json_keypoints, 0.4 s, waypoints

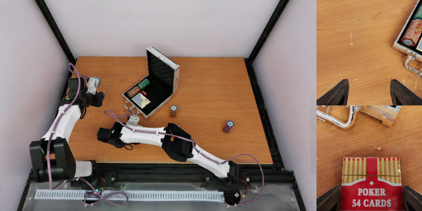R 229 131 30, 59 -20 -79, -32 -95 1, 65. L 367 306 153, 68 -15 -72, -23 -97 -2, 46. Camera -178 1 952, 52 1 -85, 0 -100 -1
{"right": {"points": [158.3, 154.8, 124.5, 242.0, 171.4, 29.9, 215.1, 90.4, 30.4]}, "left": {"points": [285.6, 323.3, 239.6, 359.3, 273.6, 152.4, 374.5, 338.0, 153.6]}}

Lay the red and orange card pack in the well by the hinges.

{"right": {"points": [198.2, 157.3, 196.5, 275.1, 185.9, 101.2, 272.3, 111.0, 106.0]}, "left": {"points": [286.4, 324.4, 238.9, 359.7, 273.8, 151.9, 375.6, 337.7, 153.0]}}
